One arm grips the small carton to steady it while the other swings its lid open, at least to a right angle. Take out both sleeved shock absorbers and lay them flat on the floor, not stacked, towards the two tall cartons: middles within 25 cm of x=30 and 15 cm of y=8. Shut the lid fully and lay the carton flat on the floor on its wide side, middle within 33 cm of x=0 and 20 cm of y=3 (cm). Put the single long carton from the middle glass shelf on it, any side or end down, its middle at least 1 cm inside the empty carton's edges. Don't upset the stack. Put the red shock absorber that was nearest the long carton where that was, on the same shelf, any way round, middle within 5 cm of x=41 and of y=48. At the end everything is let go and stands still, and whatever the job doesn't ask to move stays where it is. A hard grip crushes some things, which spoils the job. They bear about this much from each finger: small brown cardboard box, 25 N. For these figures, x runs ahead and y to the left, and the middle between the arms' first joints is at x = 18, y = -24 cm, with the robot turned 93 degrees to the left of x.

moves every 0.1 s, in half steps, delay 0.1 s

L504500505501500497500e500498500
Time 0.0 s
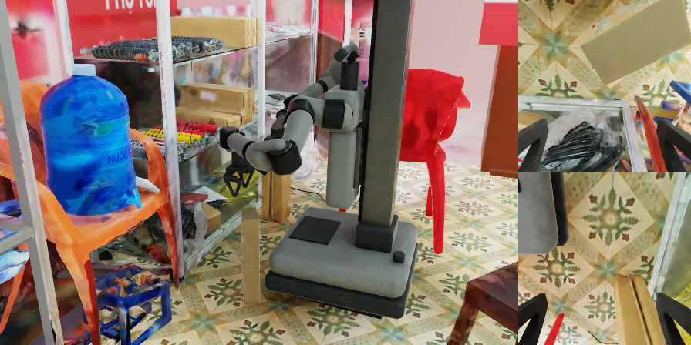C521 R519673742499600499406500534090e588587776 L484673658499600501466500406089e521615582

L514498514507496491500e498492501
L527494530513490484500e496484500
L540486549520484475500e494476500
L550480558526480467500e492468501
L553470565528472461500e492460501
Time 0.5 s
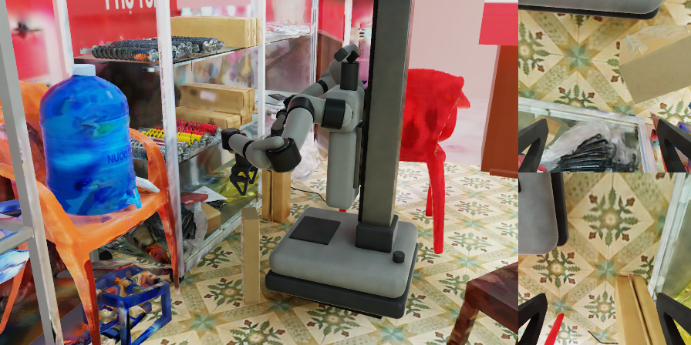C521 R519673742499600499406500534090e588587776 L493673666513598512473515405089e520613582

L550464569527464460500e494454500
L540462566527456458500e496448500
L526462563527448458500e500444500
L506466555521438460500e504442499
L487474544516430464500e508440499
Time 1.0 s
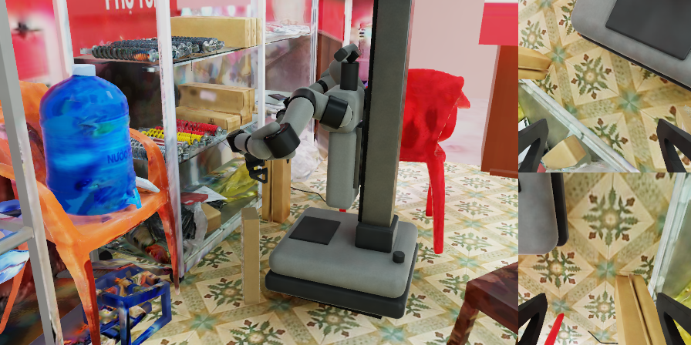C521 R519673742499600499406500534090e588587776 L507664684539580545519540410089e519602582

L470486527510424470500e514438497
L454504503503420475500e520440497
L445516478497418480500e525442497
L441528452489418487500e528444496
L442538428482420492500e533446496
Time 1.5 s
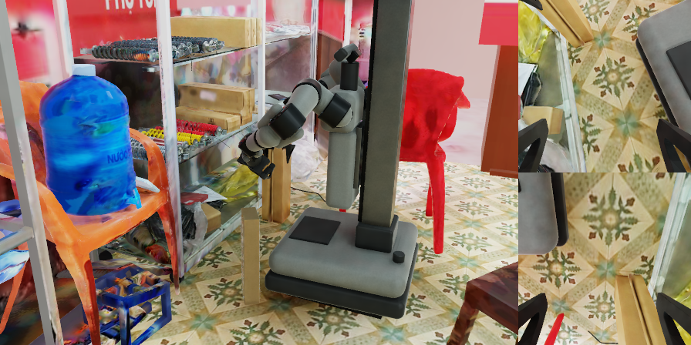C521 R519673742499600499406500534090e588587776 L501665687520569570579530447089e523589581

L450542408477426496500e535452495
L460542395472432500500e535458497
L472540387469438503500e535462497
L487534389472448504500e533468498
L490524397472458506500e531472497
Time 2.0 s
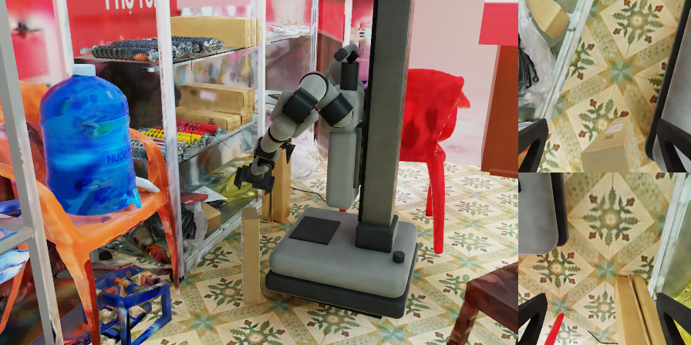C521 R519673742499600499406500534090e588587776 L495677665485583554598520496089e531578581

L493516410476466505500e526478496
L498510432482474503500e521484498
L497504458488484502500e513490499
L494500479494492502500e506496500
L489498489
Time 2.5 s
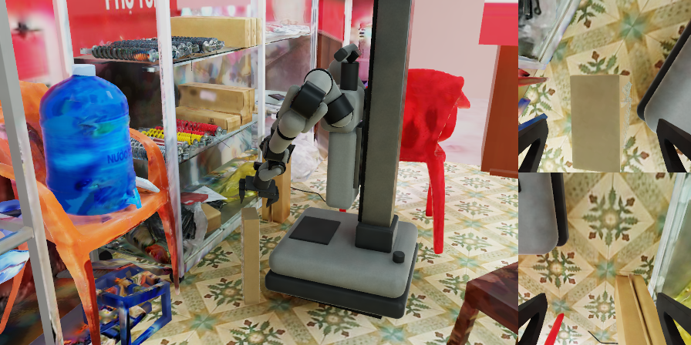C521 R519673742499600499406500534090e588587776 L497681649475590536597521514089e536575580

L490498491
L493500492
L493500494
L496500495
L497500497
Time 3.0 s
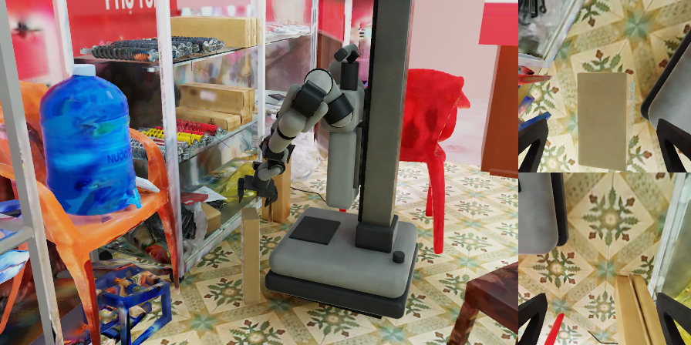C521 R519673742499600499406500534090e588587776 L496680648473589536596523515089e536574580

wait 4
R497502493498498501500e496500500
R492510473491494499500e485504499
R483522440483486500500e469508497
R479530412474482499500e452508493
R475528390468478501500e437506488
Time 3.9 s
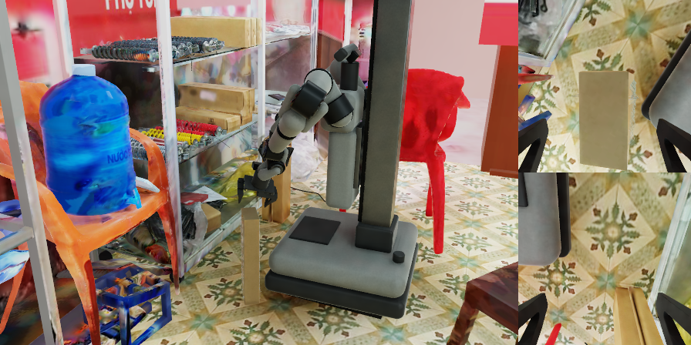C521 R517676734500600490404503529090e584588775 L495680648473590535596523515089e536574580

R469522379465478503500e426500481
R468520371465480503500e417496474
R468514373465484505500e412490465
R465508381468488506500e411482457
R459504400474494506500e414474449
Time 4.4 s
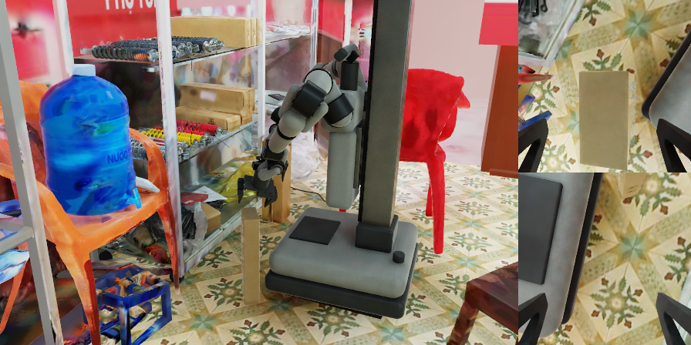C521 R512683704503592460401509512090e566587769 L495680648473590535596523515089e536574580

R450502421479500508500e420470443
R446498437485506512500e430468441
R442498456490508512500e442468443
R444494470494508513500e454472447
R452494482498508511500e467478459
